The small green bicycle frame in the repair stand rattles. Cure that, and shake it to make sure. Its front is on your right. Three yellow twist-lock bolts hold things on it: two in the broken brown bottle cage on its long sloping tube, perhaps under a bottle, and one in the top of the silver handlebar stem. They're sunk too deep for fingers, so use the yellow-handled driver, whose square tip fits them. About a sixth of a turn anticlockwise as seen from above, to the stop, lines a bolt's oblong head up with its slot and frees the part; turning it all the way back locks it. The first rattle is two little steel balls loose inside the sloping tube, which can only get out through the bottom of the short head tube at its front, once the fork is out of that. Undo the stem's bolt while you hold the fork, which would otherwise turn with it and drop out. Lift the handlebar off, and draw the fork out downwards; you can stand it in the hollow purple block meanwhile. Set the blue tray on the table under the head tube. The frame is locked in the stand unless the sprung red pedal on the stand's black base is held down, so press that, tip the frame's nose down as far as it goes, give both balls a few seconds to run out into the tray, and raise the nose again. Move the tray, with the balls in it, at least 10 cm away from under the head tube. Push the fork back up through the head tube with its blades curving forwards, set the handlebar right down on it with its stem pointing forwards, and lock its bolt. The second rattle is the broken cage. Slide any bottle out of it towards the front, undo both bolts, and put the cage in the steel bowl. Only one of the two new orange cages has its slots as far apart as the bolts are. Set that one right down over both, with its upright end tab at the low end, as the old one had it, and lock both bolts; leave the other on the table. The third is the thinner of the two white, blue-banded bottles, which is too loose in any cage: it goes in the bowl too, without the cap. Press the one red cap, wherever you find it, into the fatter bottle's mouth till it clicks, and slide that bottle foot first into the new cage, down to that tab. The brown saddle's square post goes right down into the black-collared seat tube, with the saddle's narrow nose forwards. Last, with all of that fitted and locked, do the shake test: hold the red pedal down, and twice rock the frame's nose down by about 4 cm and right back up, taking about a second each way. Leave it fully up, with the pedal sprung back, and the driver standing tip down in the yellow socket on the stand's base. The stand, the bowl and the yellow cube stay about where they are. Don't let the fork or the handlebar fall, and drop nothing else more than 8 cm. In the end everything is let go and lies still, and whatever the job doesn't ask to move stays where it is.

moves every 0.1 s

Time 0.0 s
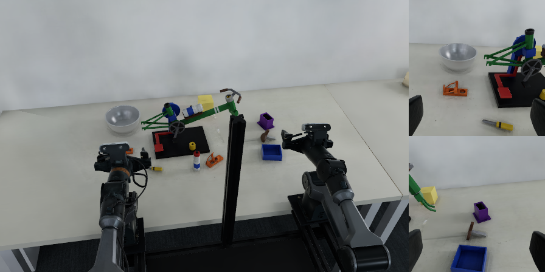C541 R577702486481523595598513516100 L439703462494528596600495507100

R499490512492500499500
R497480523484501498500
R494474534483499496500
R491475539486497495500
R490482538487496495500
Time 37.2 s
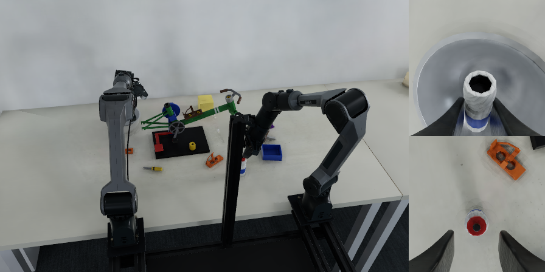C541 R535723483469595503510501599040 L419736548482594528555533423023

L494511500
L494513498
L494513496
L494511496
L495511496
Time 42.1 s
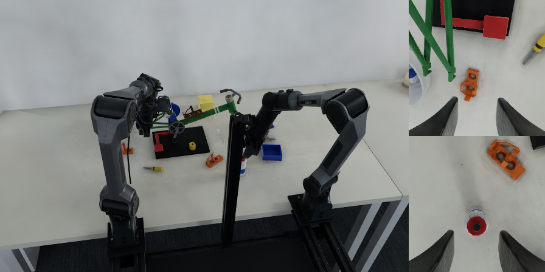C541 R535723483469595503510501599040 L446715500479595522520527406034

L519515478495510503500
L521521477493512504500
L523525474492513505500
L522530475490513506500
L520533479489513507500
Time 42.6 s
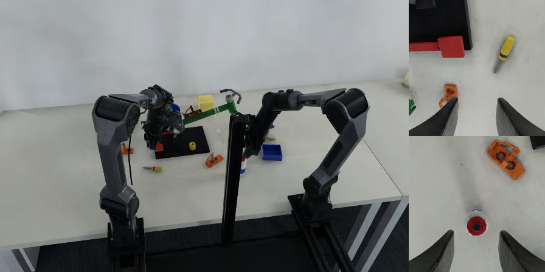C541 R535723483469595503510501599040 L454722491476596517503518402034

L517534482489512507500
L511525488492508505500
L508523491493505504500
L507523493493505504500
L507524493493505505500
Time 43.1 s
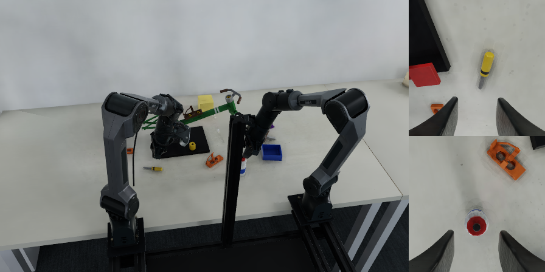C541 R535723483469595503510501599040 L459731487472595510493509401034

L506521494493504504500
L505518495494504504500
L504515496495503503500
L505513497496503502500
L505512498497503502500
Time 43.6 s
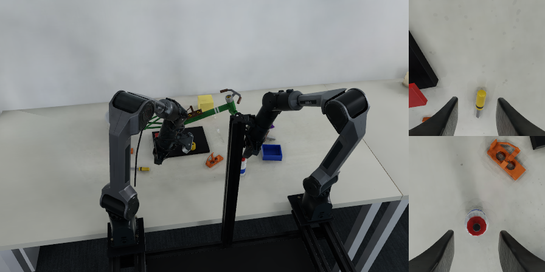C541 R535723483469595503510501599040 L460737485468595505489502401034

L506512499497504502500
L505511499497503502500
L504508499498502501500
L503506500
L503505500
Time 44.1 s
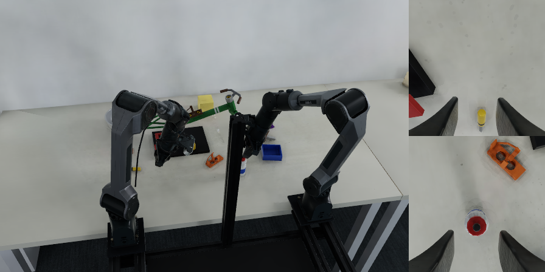C541 R535723483469595503510501599040 L461739485467594504488500401034

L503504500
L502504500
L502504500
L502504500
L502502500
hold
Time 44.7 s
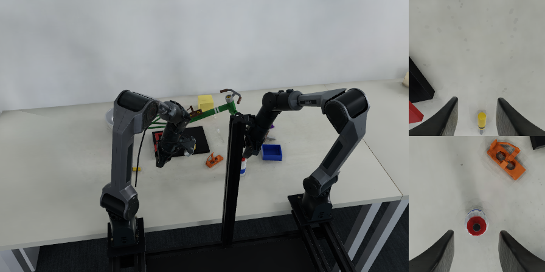C541 R535723483469595503510501599040 L461740485467594504487499401034

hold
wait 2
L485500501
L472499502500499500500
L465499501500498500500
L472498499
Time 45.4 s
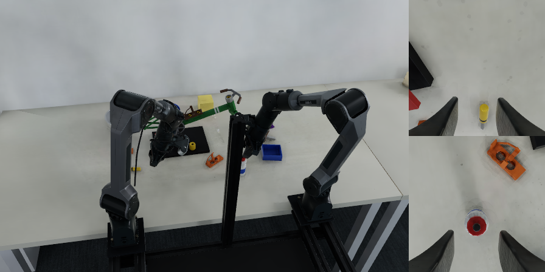C541 R535723483469595503510501599040 L455740486467594504489500401034

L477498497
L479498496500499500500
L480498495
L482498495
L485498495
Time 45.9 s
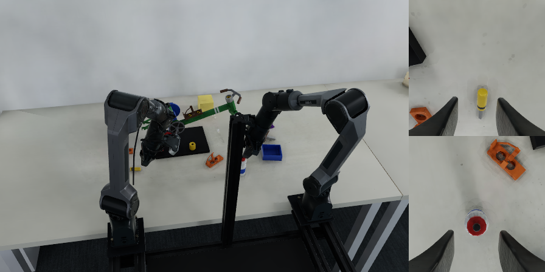C541 R535723483469595503510501599040 L448739486467594503490500400034

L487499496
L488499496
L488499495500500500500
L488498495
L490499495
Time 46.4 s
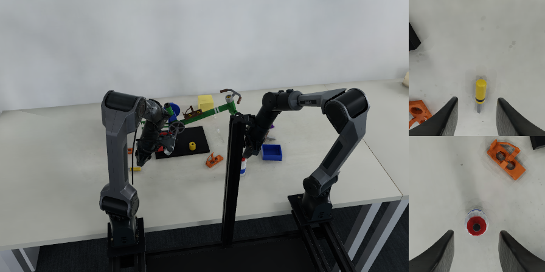C541 R535723483469595503510501599040 L444739486467594504490501400034

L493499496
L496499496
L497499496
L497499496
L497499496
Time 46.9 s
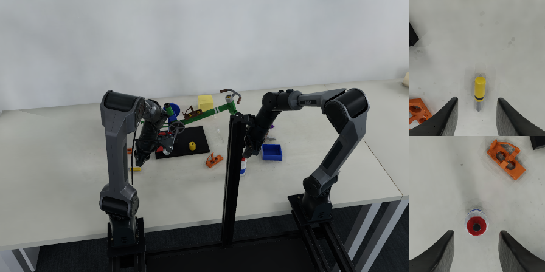C541 R535723483469595503510501599040 L443739486468594504490501400034

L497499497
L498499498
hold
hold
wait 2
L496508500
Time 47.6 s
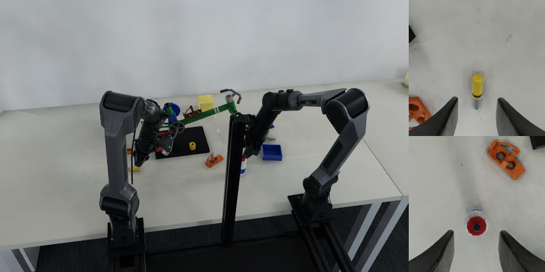C541 R535723483469595503510501599040 L442739485467594504490500400034

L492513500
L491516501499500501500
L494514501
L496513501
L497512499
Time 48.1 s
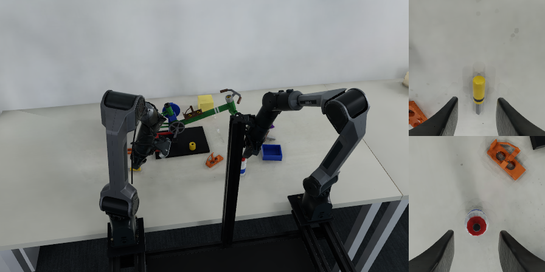C541 R535723483469595503510501599040 L440743486467594504488500401034

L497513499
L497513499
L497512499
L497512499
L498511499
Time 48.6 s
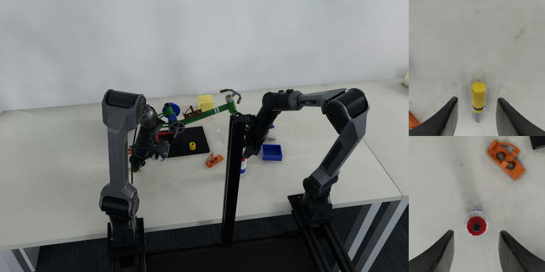C541 R535723483469595503510501599040 L438747486467594504488500401034

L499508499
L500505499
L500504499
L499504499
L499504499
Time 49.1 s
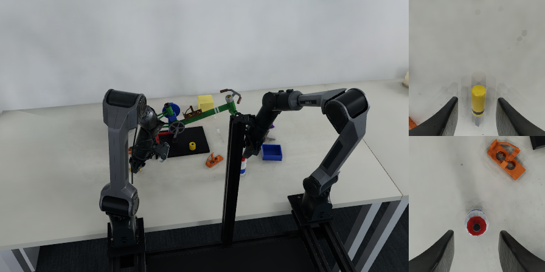C541 R535723483469595503510501599040 L438748485467594504489500401034

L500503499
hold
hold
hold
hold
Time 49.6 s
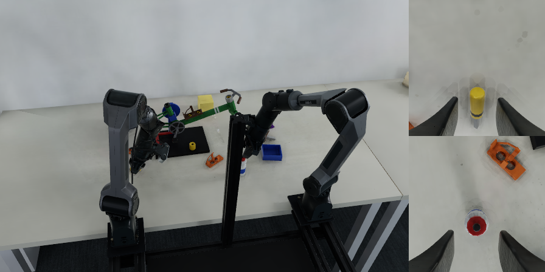C541 R535723483469595503510501599040 L438748485467594503490499401034

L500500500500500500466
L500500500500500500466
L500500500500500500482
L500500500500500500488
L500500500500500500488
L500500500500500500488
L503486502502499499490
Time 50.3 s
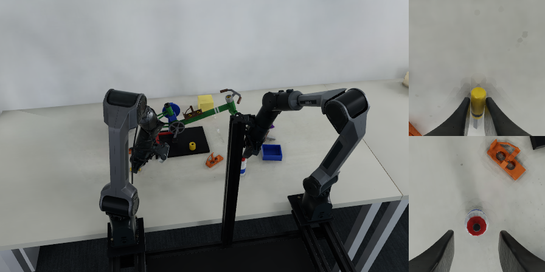C541 R535723483469595503510501599040 L438748485467594503490499401012

L505473504503498498490
L514473509508496493490
L523478514513493488490
L530485518516491485490
L534489520517490483490
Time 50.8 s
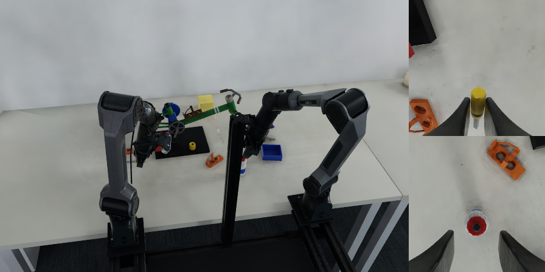C541 R535723483469595503510501599040 L444741489477596513499513401012

L535491518517489482490
L535491515516489481490
L536490514515489481490
L536488513515488480490
L536487512515488480490
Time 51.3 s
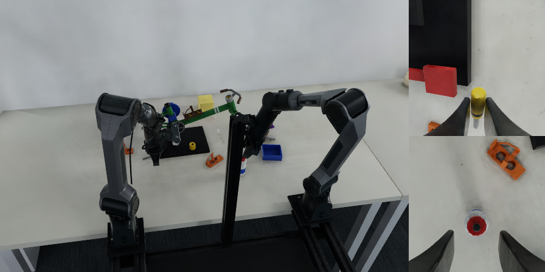C541 R535723483469595503510501599040 L457739495497595531519531407012

L536486511514488480490
L535486510513488480490
L535485509513487479490
L534485508512487479490
L533484508512486478490
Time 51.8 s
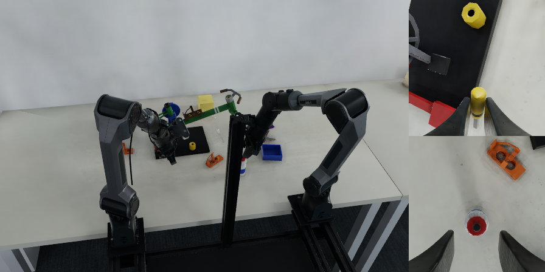C541 R535723483469595503510501599040 L471736497514587546543537417012

L531483508512486478490
L529483508511486478490
L526483508511485479490
L524482508510485479490
L521483509510485479490
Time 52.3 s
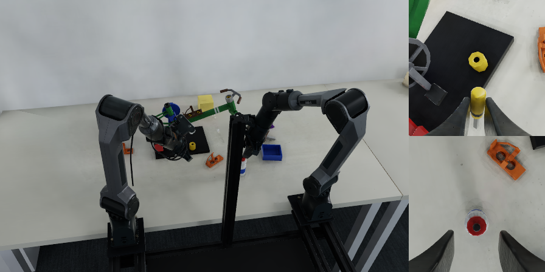C541 R535723483469595503510501599040 L481732499526575561567531433012

L519483510510485480490
L517485511509484480490
L514487512509483480490
L511487515509483480490
L509487517509483481490
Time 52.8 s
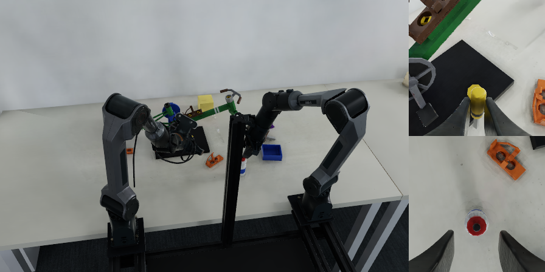C541 R535723483469595503510501599040 L488728504529560575586518452012

L507488518509483483490
L504489517509485485490
L503488517508487487490
L503488514507492491490
L504490512506494493490
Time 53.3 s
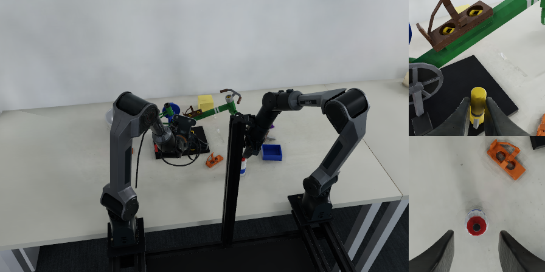C541 R535723483469595503510501599040 L489727508525550583594507468012

L503494511506494494490
L504496512506494493490
L503496512506494493490
L503495512506495493490
L503494510505496495490
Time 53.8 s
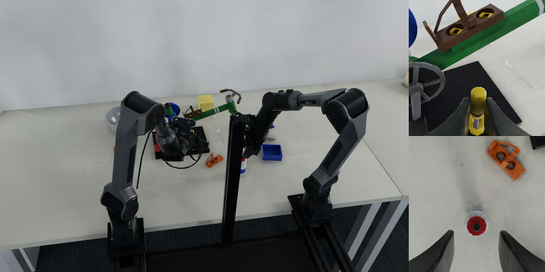C541 R535723483469595503510501599040 L489728510522545587597503474012

L503494507503498497490
L503494504
L503494504
L503494504
L503494504
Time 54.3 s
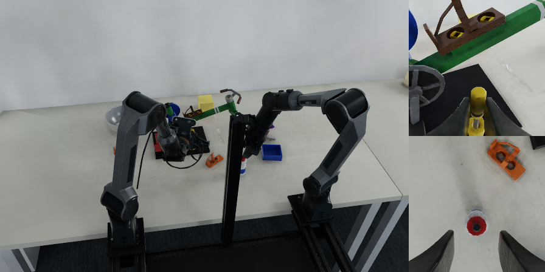C541 R535723483469595503510501599040 L489728512522543588597502475012

L502495503
L501497502
L501498501
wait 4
L498501501
L496503502499499499490
L497503502
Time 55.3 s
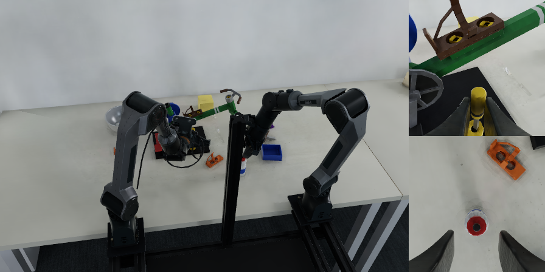C541 R535723483469595503510501599040 L490727512521542588597500476012

L498503501
L499506501
L499509501
L499511501
L499510502
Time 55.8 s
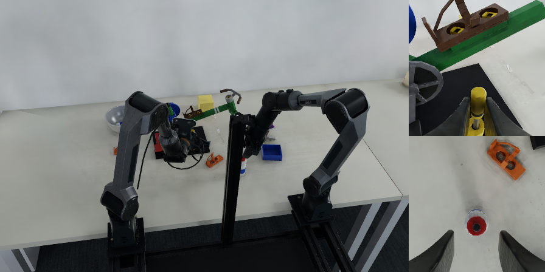C541 R535723483469595503510501599040 L489729512521543588597500477012

L499510501
L499509501
L499509501
L499509501
L499507501
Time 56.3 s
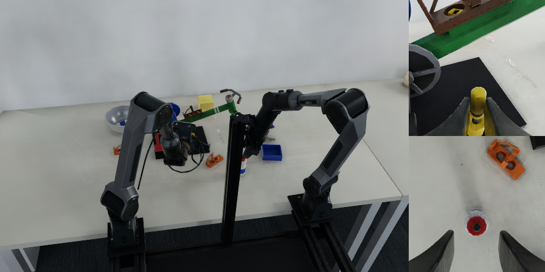C541 R535723483469595503510501599040 L489733512521543588597500477012

L499504501
L499503501
L499503501
L500503500
L499503500
L499503501
L499503501
L499503500
L500503500
L499503500
L499503500
L499503501
L500503501
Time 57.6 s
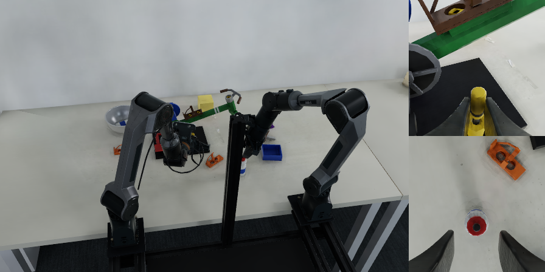C541 R535723483469595503510501599040 L489734513521542588597500477012

R496497512505505503500 L500503500500501501518
R491495524510510506500 L499503500500501501518
R489494530513513509500 L498498486498501500513
R490494531514514510500 L497491472497501498500
R494496521510510507500 L496491472497501498500
